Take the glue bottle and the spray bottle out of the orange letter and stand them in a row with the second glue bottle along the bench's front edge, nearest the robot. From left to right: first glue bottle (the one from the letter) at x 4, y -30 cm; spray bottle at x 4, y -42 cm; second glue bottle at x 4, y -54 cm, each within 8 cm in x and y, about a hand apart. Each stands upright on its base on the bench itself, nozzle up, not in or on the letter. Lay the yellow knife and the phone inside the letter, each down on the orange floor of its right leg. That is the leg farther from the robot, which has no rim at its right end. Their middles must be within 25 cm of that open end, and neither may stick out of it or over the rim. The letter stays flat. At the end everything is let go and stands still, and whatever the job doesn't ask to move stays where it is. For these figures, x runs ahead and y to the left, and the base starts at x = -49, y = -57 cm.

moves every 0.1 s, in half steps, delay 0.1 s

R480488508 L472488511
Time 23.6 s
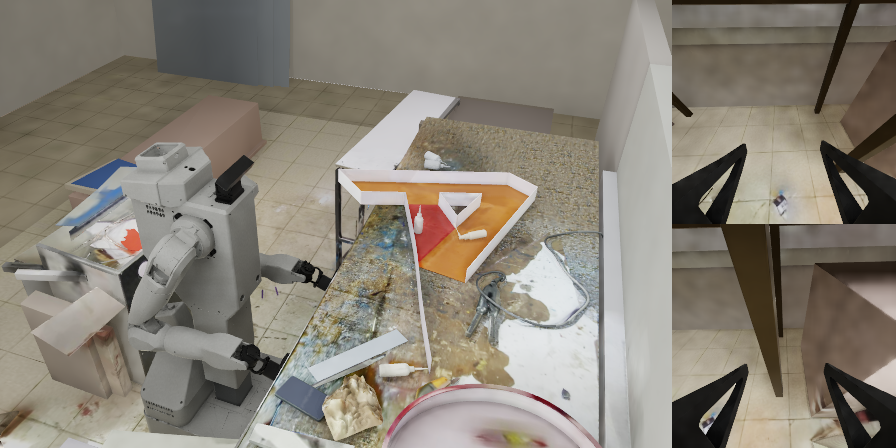C535 R473903584588534467465502407089e326895647 L516903696587534465463499407089e365894750 E500531

R457480511 L446476521
R446476515 L433474527
R449484514 L438482527
R472492505e470484499 L465488514e469476525
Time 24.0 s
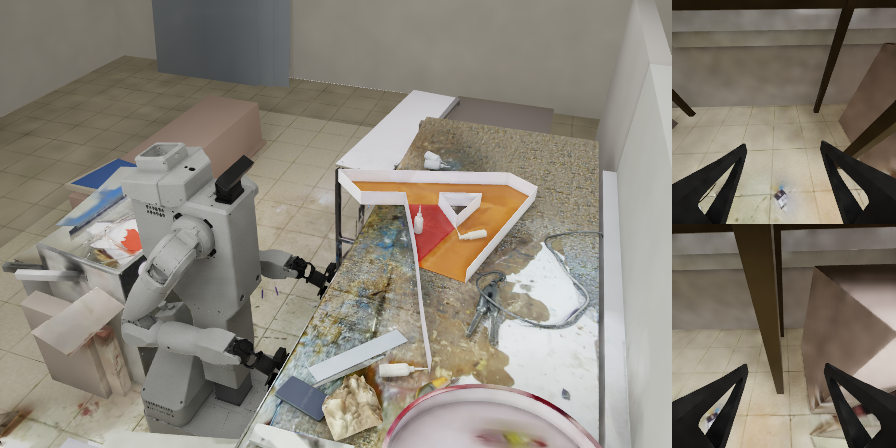C535 R466898587588534468465502406090e320892649 L507899700587534465463500407089e357889753 E500531

R490498497e488494492 L487494505e492490518
R499500492
R501500491 L503496497
R501500493 L501496497
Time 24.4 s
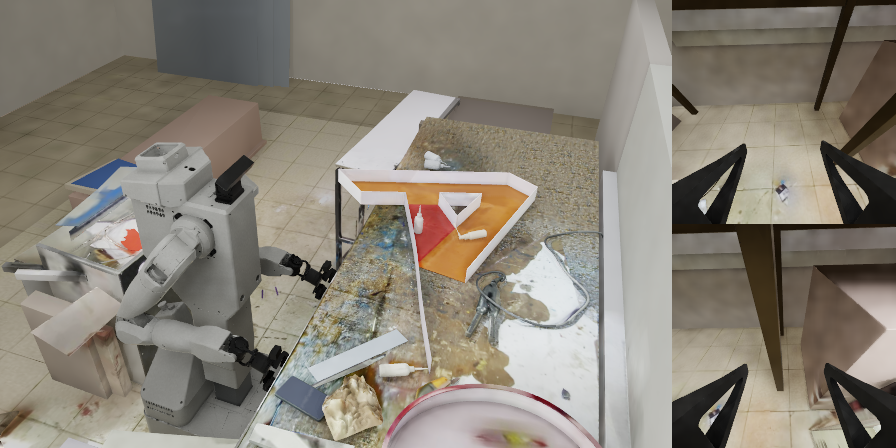C535 R463898588588534468465502406090e316889649 L504898702587535466463500407089e354886756 E500531

R500500496 L501496497
hold
hold
R499488498e500486500 L502484499e502486499
R500472500e500472500 L500472500e500472500
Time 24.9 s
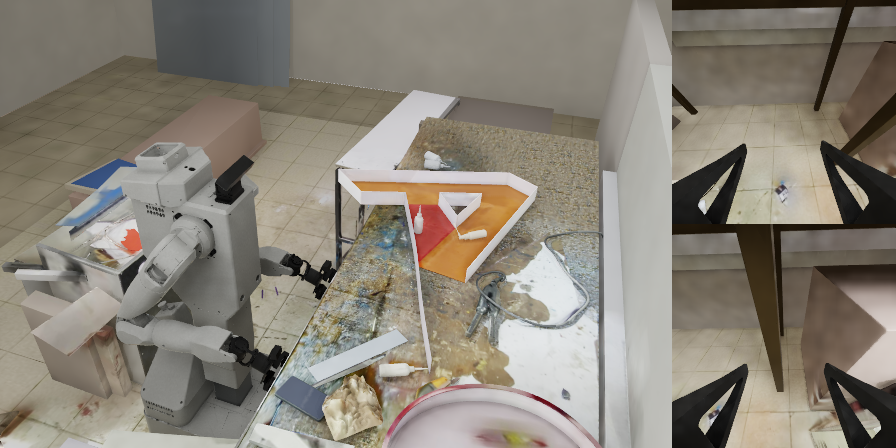C535 R464897588588534468465502406090e316889649 L504898701587534466463500407089e354886756 E500531

R500460500e500460500 L500460500e500460500
R500454500e500456500 L500456500e500456500
R500452500e500454500 L500454500e500454500
R500452500e500454500 L500454500e500454500
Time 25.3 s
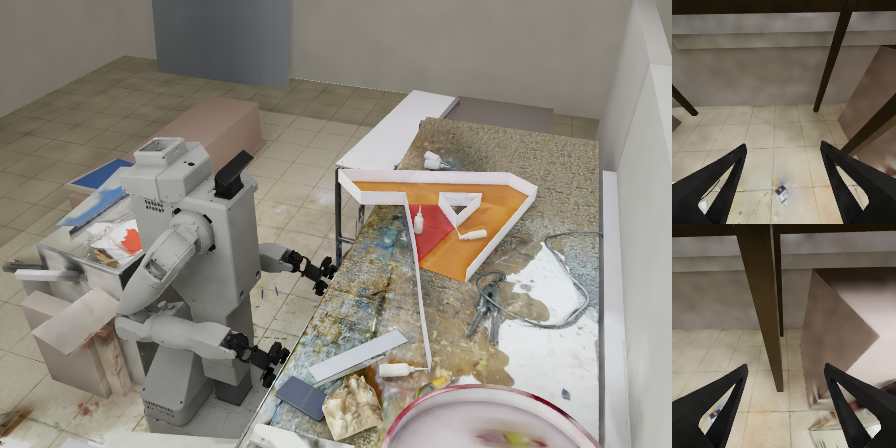C535 R464892588588534467465502406090e316884649 L504892701587534466463500407089e354881756 E500531

R500452500e500454500 L500454500e500454500
R500452500e500454500 L500454500e500454500
R500454500e500454500 L500454500e500454500
R500454500e500454500 L500454500e500454500
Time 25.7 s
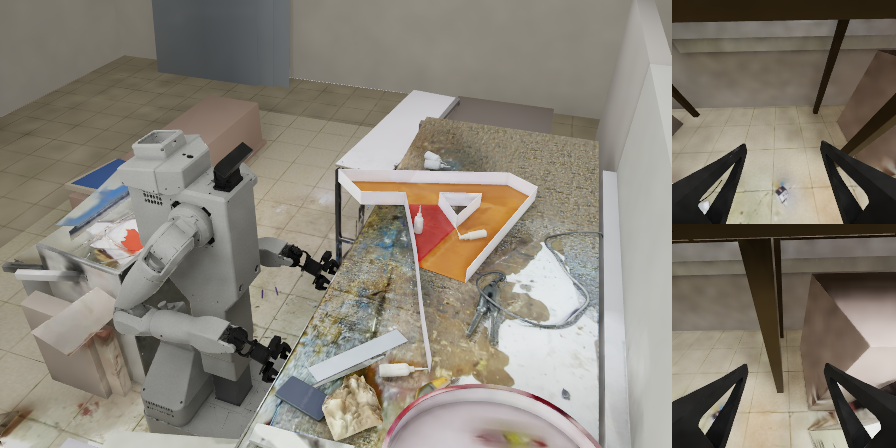C535 R464885588588534467465502406090e316877649 L504885701587534466463500407089e354874756 E500531

R500454500e500454500 L500454500e500454500
R500454500e500454500 L500454500e500454500
R500454500e500454500 L500454500e500454500
R500454500e500454500 L500454500e500454500
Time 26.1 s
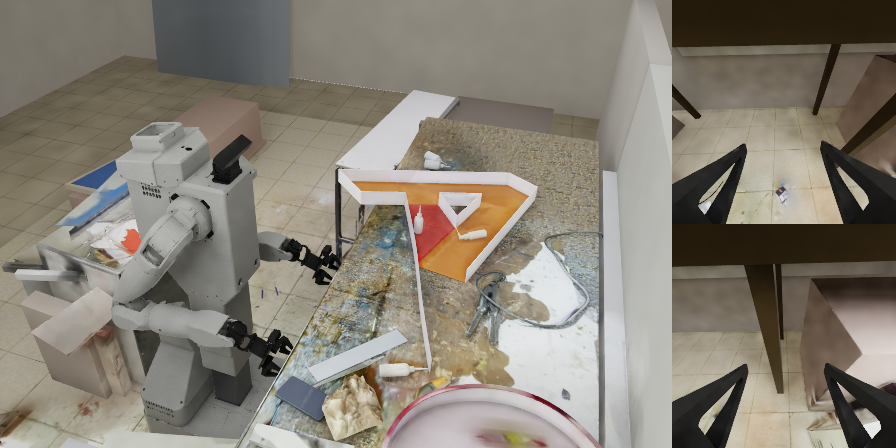C535 R464878588588534467465502406090e316870649 L504878701587534466463500407089e354867756 E500531

R500454500e500454500 L500454500e500454500
R500454500e500454500 L500456500e500454500
R500454500e500454500 L500454500e500454500
R500454500e500454500 L500454500e500454500
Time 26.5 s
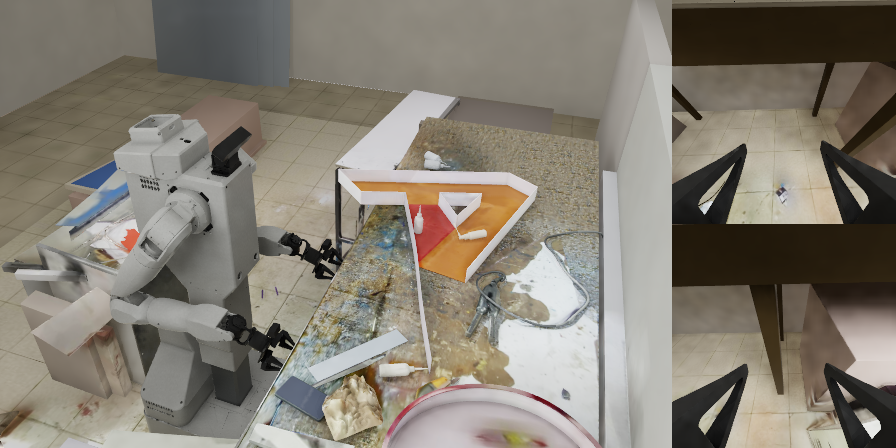C535 R464871588588534467465502406090e316863649 L504871701587534466463500407089e354860756 E500531

R500454500e500454500 L500454500e500454500
R500454500e500454500 L500454500e500454500
R500454500e500454500 L500454500e500454500
R500454500e500454500 L500454500e500454500
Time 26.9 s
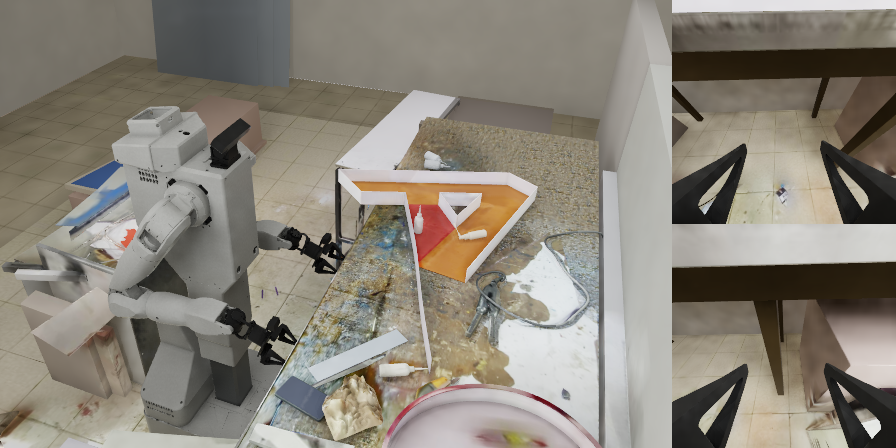C535 R464864588588534467465502406090e316856649 L504864701587534466463500407089e354853756 E500531

R500454500e500454500 L500454500e500454500
R500454500e500454500 L500454500e500454500
R500454500e500454500 L500454500e500454500
R500454500e500454500 L500454500e500454500
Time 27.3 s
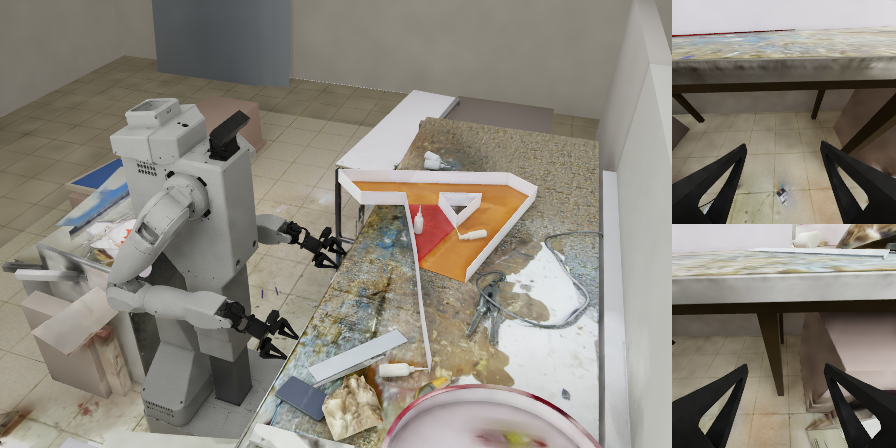C535 R464857588588534467465502406090e316849649 L504857701587534466463500407089e354846756 E500531

R500454500e500456500 L500454500e500454500
R500454500e500456500 L500454500e500454500
R500454500e500454500 L500456500e500454500
R500454500e500454500 L500456500e500454500
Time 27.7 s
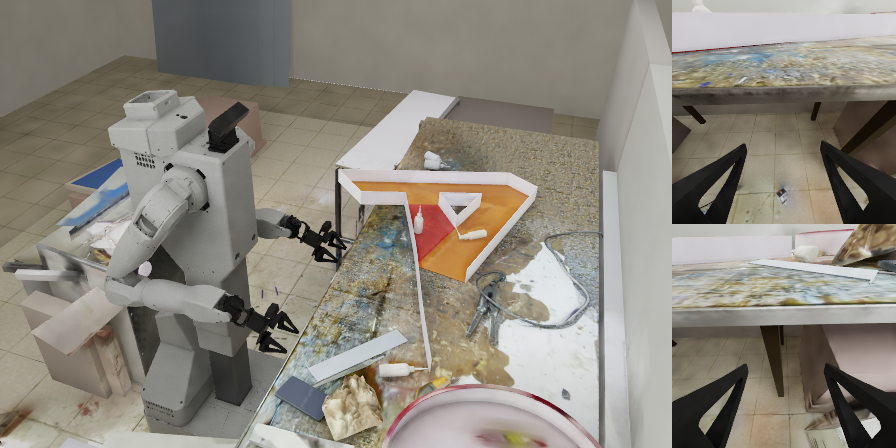C535 R464850588588534467465502406090e316842649 L504850701587534466463500407089e354839756 E500531

R500454500e500454500 L500454500e500454500
R500454500e500454500 L500454500e500454500
R500454500e500454500 L500454500e500454500
R500454500e500454500 L500454500e500454500
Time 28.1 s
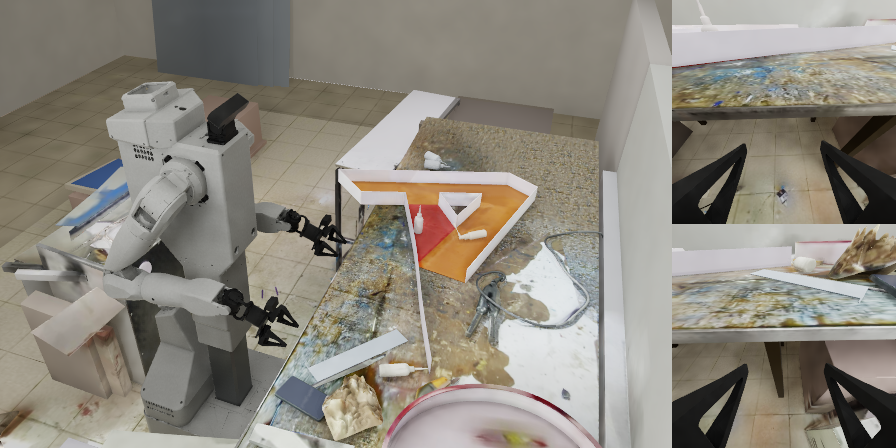C535 R464843588588534467465502406090e316835649 L504843701587534466463500407089e354832756 E500531

R500454500e500454500 L500454500e500454500
R500454500e500454500 L500454500e500454500
R500456500e500454500 L500454500e500454500
R500454500e500454500 L500454500e500454500
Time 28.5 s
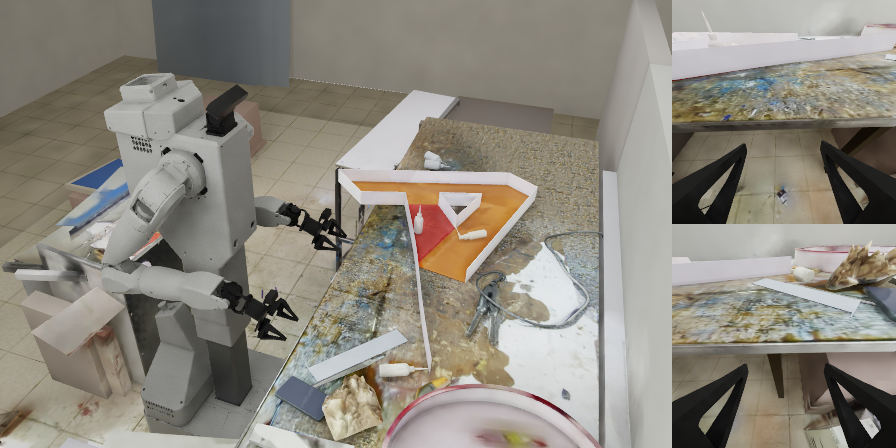C535 R464836588588534467465502406090e316828649 L504836701587534466463500407089e354825756 E500531

R500454500e500454500 L500454500e500454500
R500454500e500454500 L500454500e500454500
R500454500e500454500 L500454500e500454500
R500454500e500454500 L500454500e500454500
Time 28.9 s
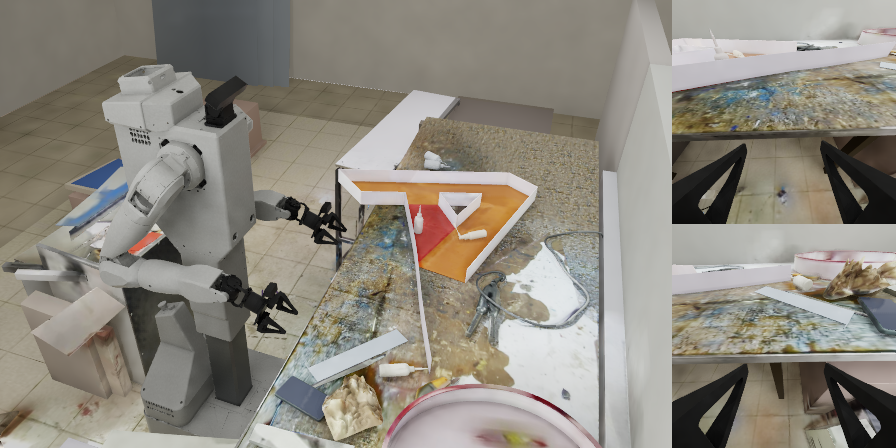C535 R464829588588534467465502406090e316821649 L504829701587534466463500407089e354818756 E500531

R500454500e500454500 L500454500e500454500
R500454500e500456500 L500454500e500454500
R500454500e500456500 L500456500e500454500
R500454500e500454500 L500456500e500454500
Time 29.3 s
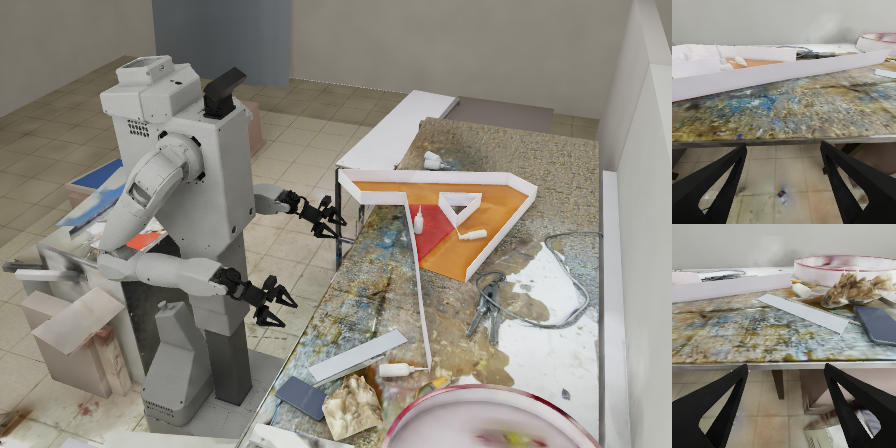C535 R464822588588534467465502406090e316814649 L504822701587534466463500407089e354811756 E500531

R500454500e500454500 L500454500e499454498
R500454500e500454500 L500454500e500454500
R500454500e500454500 L500454500e500454500
R500454500e500454500 L500454500e500454500
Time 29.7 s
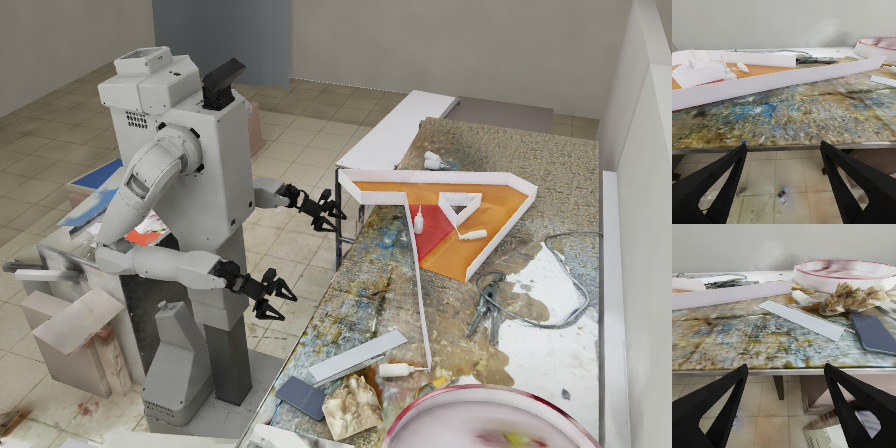C535 R464815588588534467465502406090e316807649 L504815701587534466463500407089e354804756 E500531

R500454500e500454500 L500454500e500454500
R500454500e500454500 L500454500e500454500
R500454500e500454500 L500454500e500454500
R500454500e500454500 L500454500e500454500
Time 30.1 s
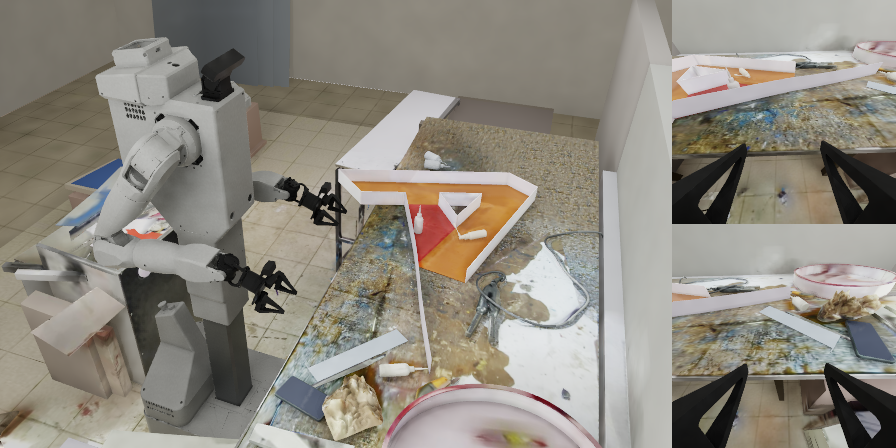C535 R464808588588534467465502406090e316800649 L504808701587534466463500407089e354797756 E500531

R500456500e500454500 L500454500e500454500
R500454500e500454500 L500454500e500454500
R500454500e500454500 L500454500e500454500
R500466500e500466500 L500466500e500466500
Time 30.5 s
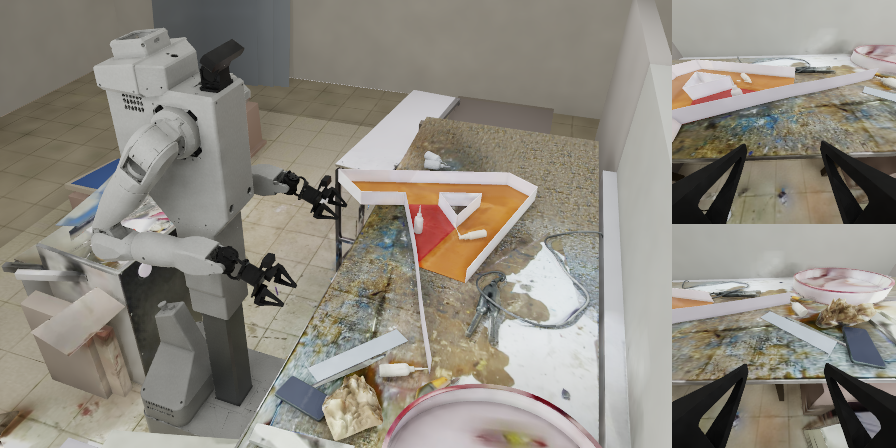C535 R464801588588534467465502406090e316793649 L504801701587534466463500407089e354790756 E500531

R500480500e500480500 L500480500e500480500
R500492500e500492500 L500492500e500492500
Re500494500 L500496500e500494500
Re500496500 Le500494500
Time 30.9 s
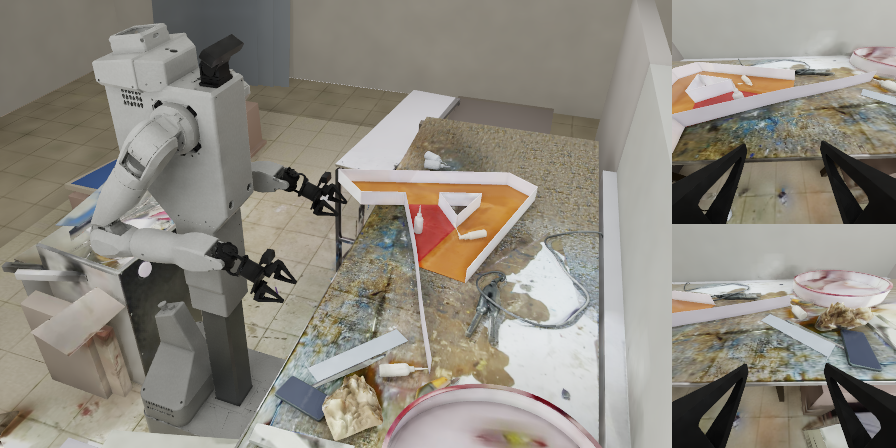C535 R464798588588534467465502406089e316790649 L504799701587534465463500407089e354787756 E500534

Re500496500 Le500494500
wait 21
L500496500
hold
hold
R500496500
E500616
E500616
E500571
E500515
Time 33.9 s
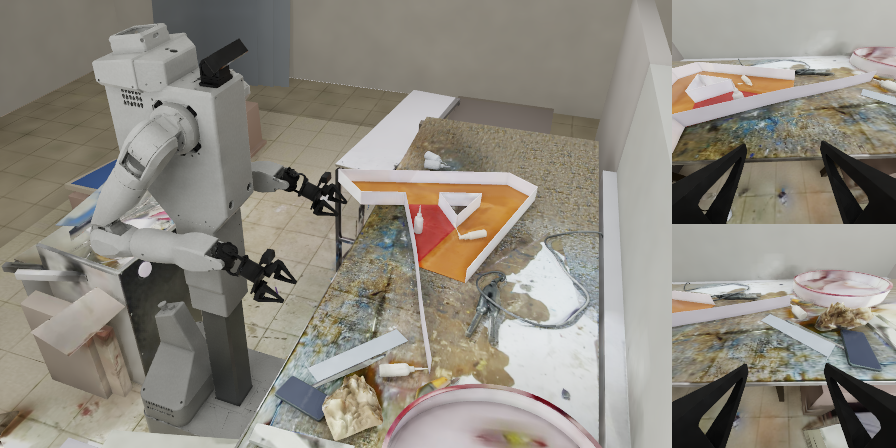C535 R464798588588534467465502406089e316790649 L504799701587534465463500407089e354787756 E500552

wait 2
B503504500
B506508500
B509512500
B511515501
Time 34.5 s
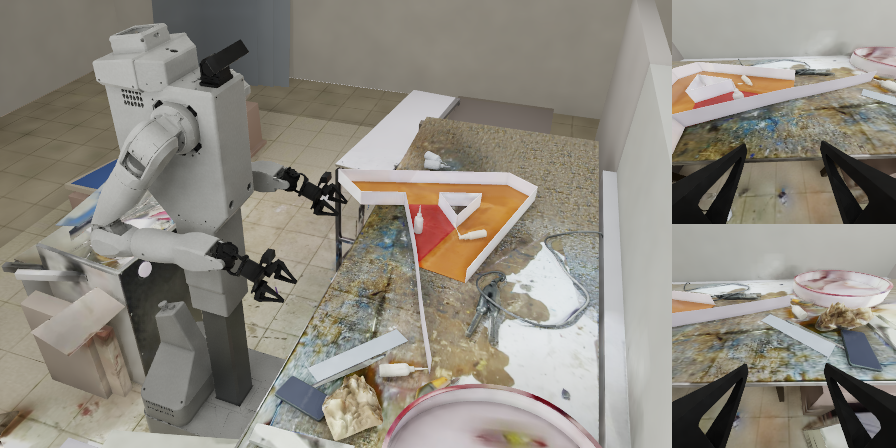C535 R464798588588534467465502406089e317790649 L505799702587534465463500407089e355787757 E500554

B512516501
B513516501
B513516501
B513516501
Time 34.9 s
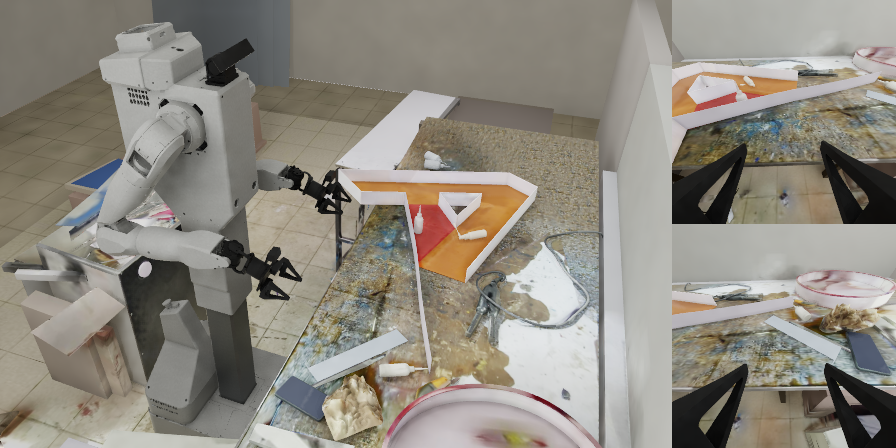C535 R468798591588534467465502406089e321790652 L509799704587534466463500407089e358787759 E500554

B513516501
B513516501
B513515501
B513515501
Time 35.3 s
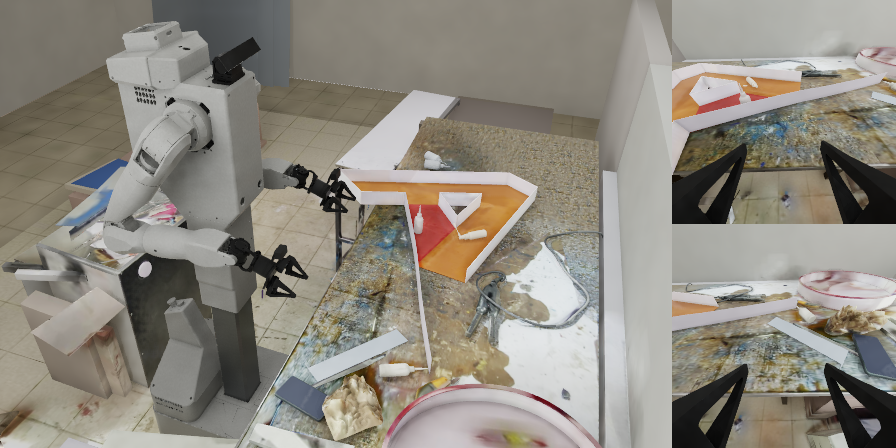C535 R473798594588534468465502406089e325790654 L513799707587534466464500407089e363787762 E500554

B513515501
B513516501
B513516500
B513516501
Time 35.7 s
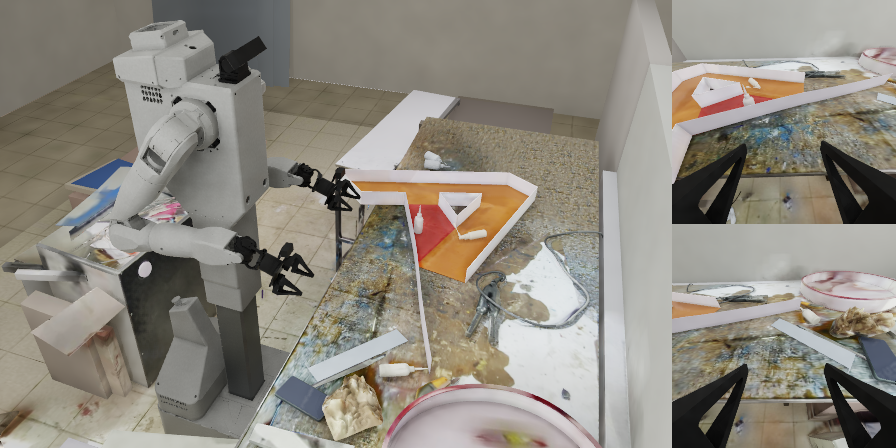C535 R477798596588534468465502406089e330790656 L517799710588534466464500407089e367787764 E500554

B513516501
B513516501
B513516501
B513516501
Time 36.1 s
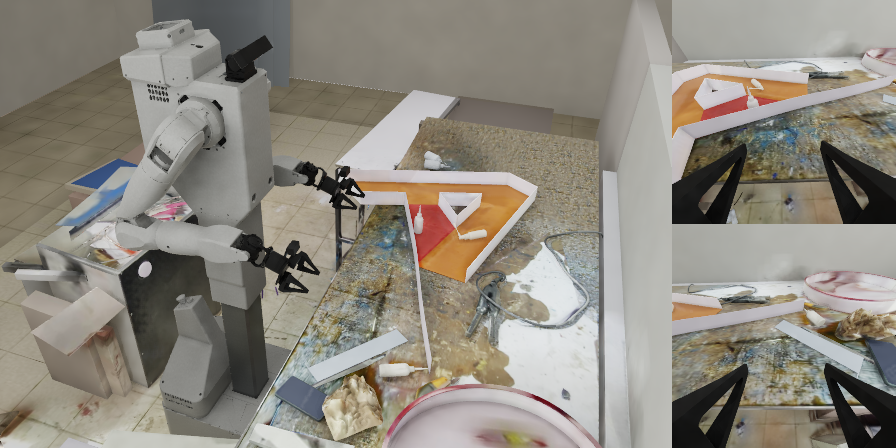C535 R482798599588534468465502406089e334790659 L521799713588534466464500407089e371787766 E500554

B512516501
B512516501
B512515501
B513515501
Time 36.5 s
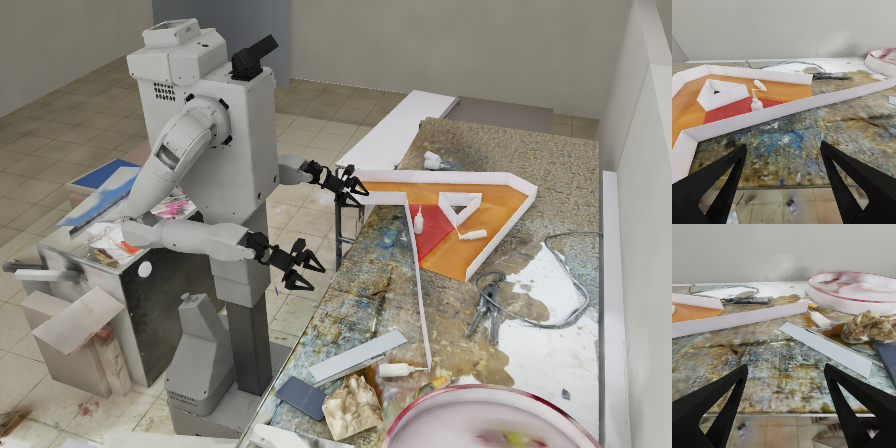C535 R486798602588534468465502406089e338790661 L526799715588534466464500407089e375787769 E500554

B513515501
B513516501
B513516501
B513516501
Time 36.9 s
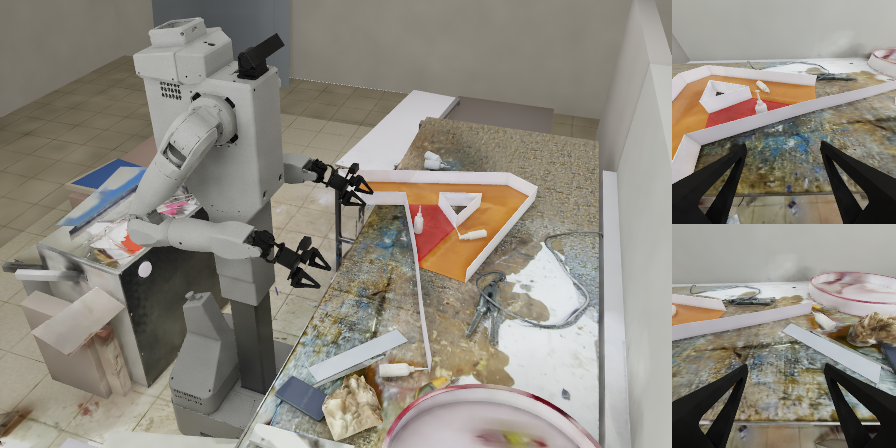C535 R490798604588534468465502406089e343790664 L530799718588534466464500407089e379787771 E500554

B513516501
B513516500
B513516500
B513516501
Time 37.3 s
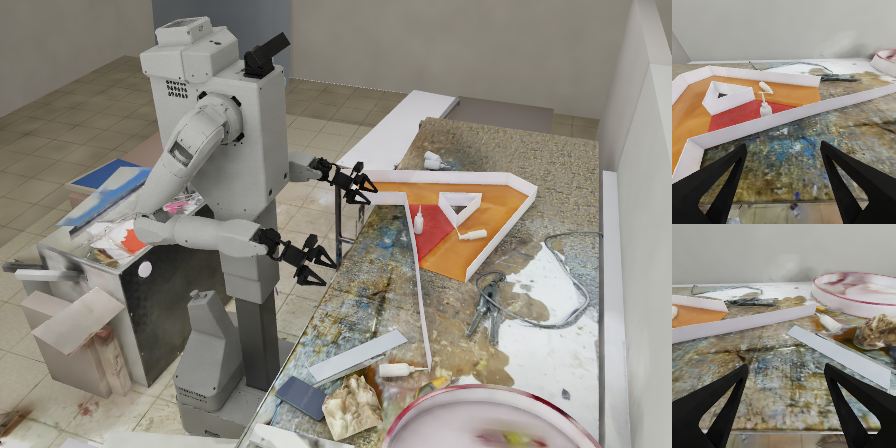C535 R495798607588534468466502406089e347790666 L534799721588534466464500407089e383787774 E500554

B513516501
B513516501
B513516501
B513515501
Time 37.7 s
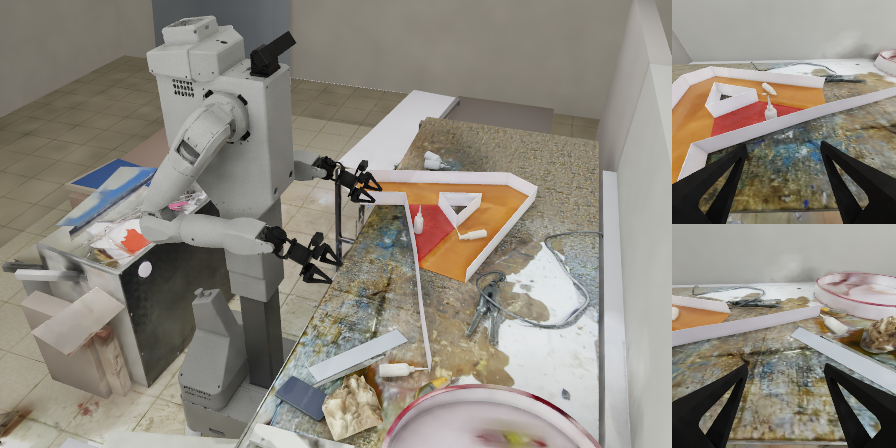C535 R499798610588534468466502406089e351790669 L538799724588534467464500407089e388787777 E500554

B513515501
B513515501
B513516501
B512516501
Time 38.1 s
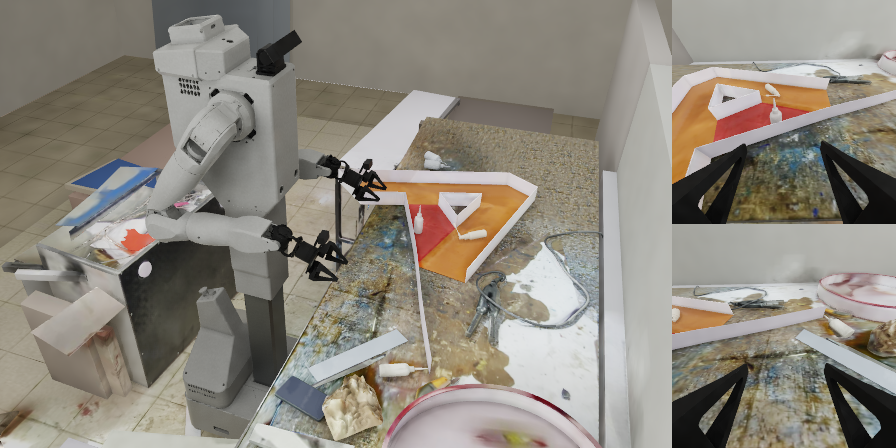C535 R504798612589534469466502406089e356790671 L543799726588534467465500406089e392787779 E500554

B512516501
B512516501
B513516501
B513516501
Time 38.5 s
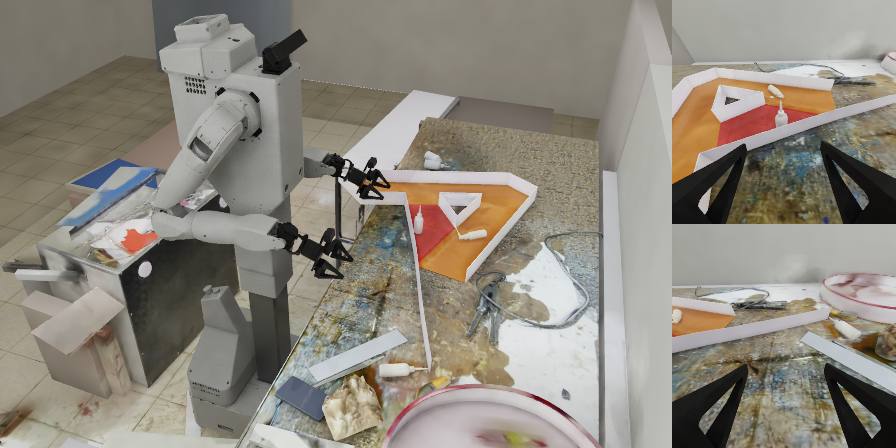C535 R508798615589534469466502406089e360790674 L547799729588534467465500406089e396787782 E500554

B513516501
B513516501
B513515501
B513515500
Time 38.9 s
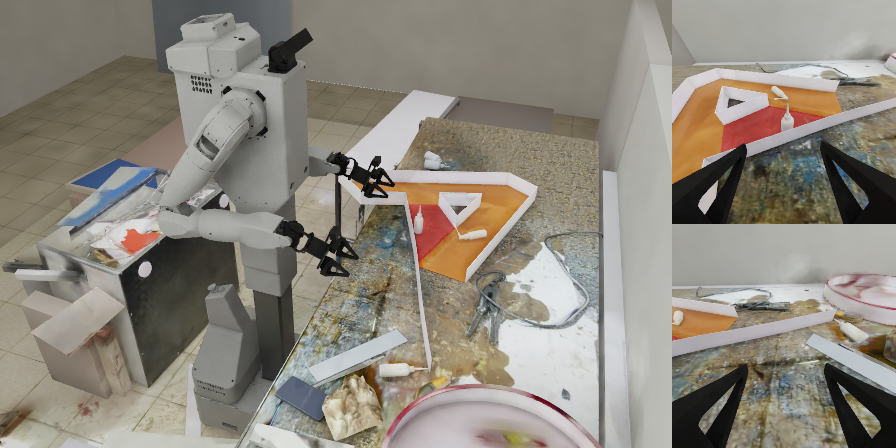C535 R513798618589534469466502406089e364790676 L551799732588534467465500406089e400787784 E500554

B513515500
B513516501
B513516501
B513516501
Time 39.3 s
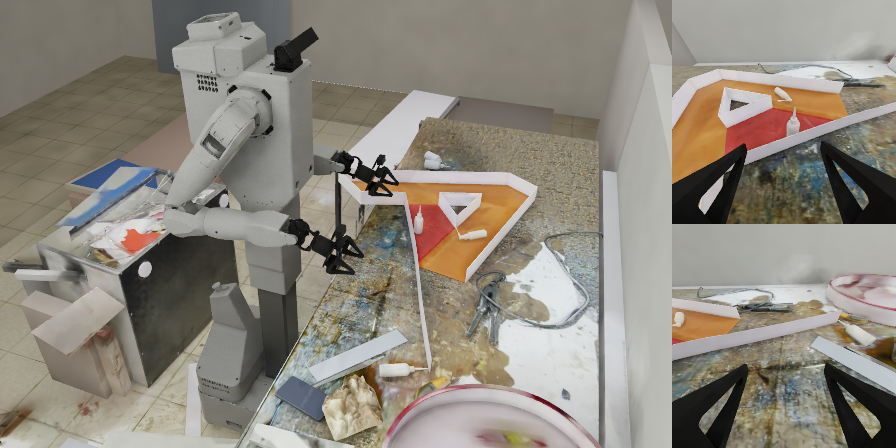C535 R517798620589534469466502406089e369790679 L555799735588534467465500406089e404787787 E500554

B513516501
B513516501
B513516501
B513516501
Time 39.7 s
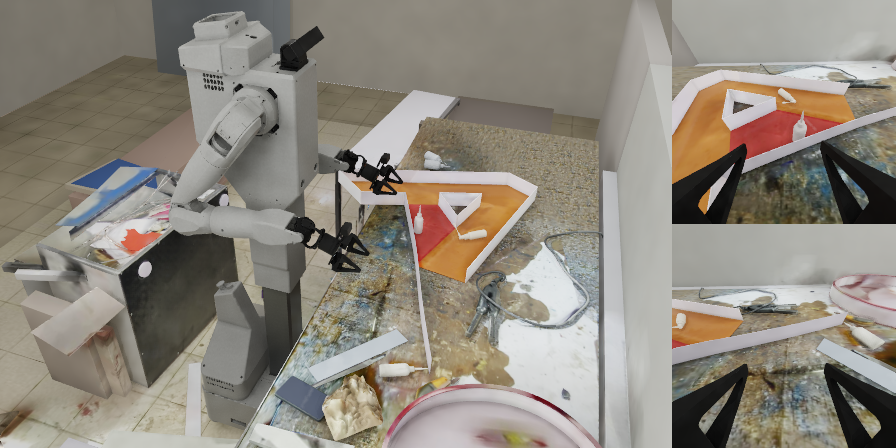C535 R521798623589534469466502406089e373790681 L559799737588534467465500406089e408787789 E500554

B513516501
B513515501
B513515501
B513516501
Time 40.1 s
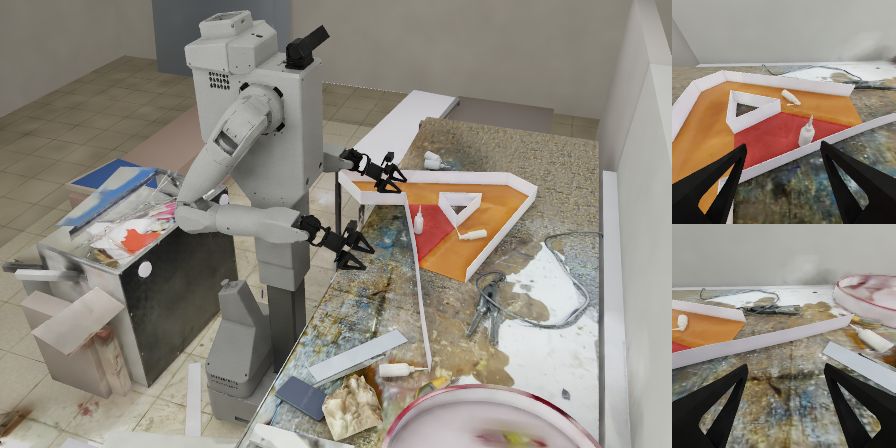C535 R526798626589534469467502406089e377790684 L564799740588534467465500406089e412787792 E500554

B512516501
B512516501
B513516501
B513516501
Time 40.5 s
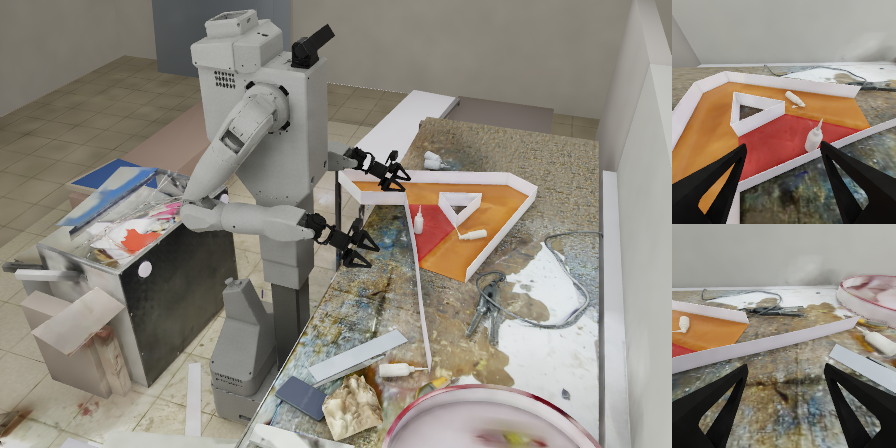C535 R530798629589534470467502406089e381790686 L568799743588534468466500406089e417787794 E500554

B513516501
B513516501
B513516501
B513515501
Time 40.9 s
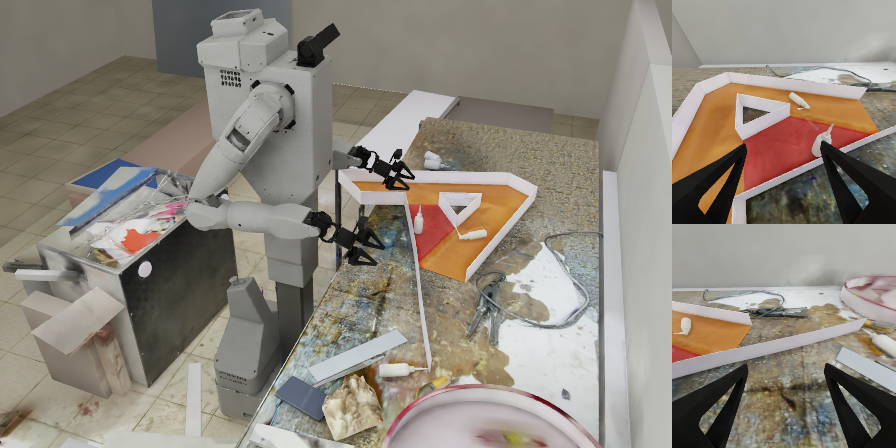C535 R535798631589534470467502406089e386790689 L572799746588534468466500406089e421787797 E500554

B513515501
B513515501
B513516501
B513516501
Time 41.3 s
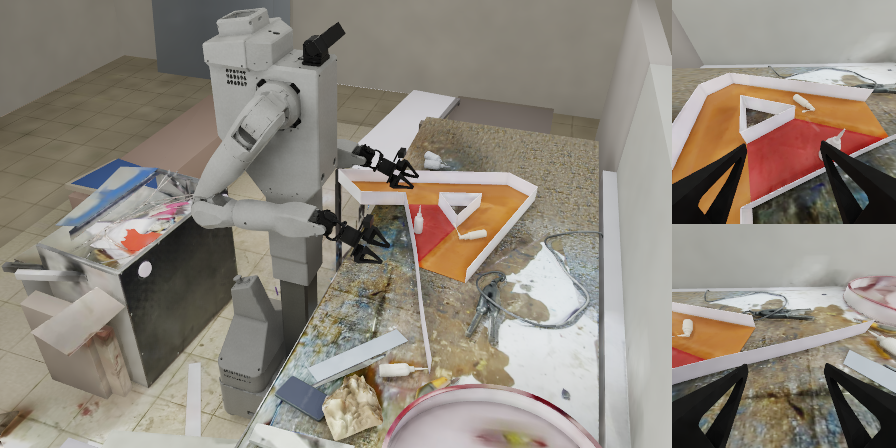C535 R539798634589534470467502406089e390790691 L576799749588534468466500406089e425787799 E500554

B513516501
B513516500
B513516500
B513516501
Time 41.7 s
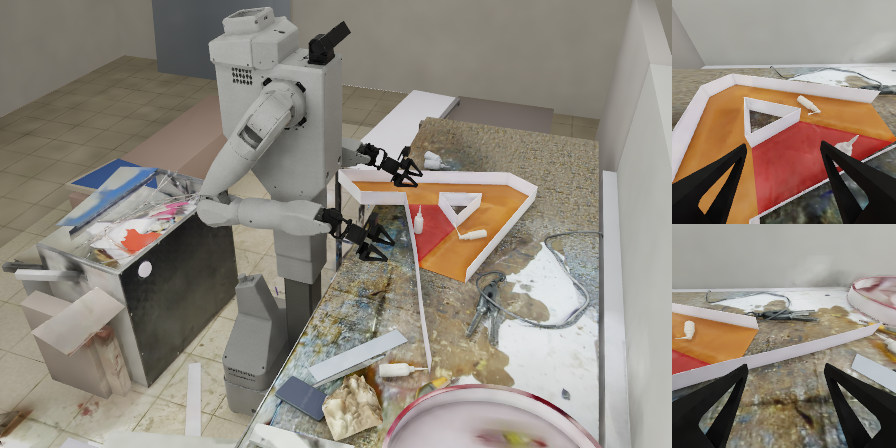C535 R543798637589534470467502406089e394790694 L580799752588534468466500406089e429787802 E500554

B513516501
B513516501
B512515501
B512515501
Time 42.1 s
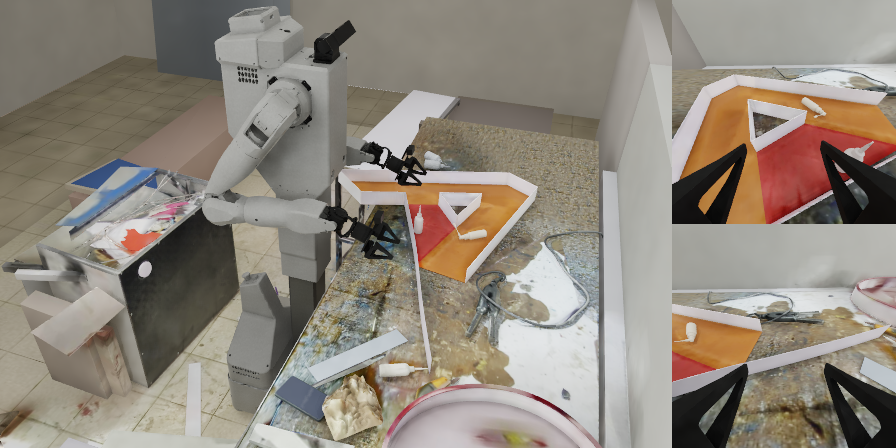C535 R548798640589534470467502405089e399790696 L585799754588534468466500406089e433787805 E500554

B512515501
B513516501
B510512501
B507508500
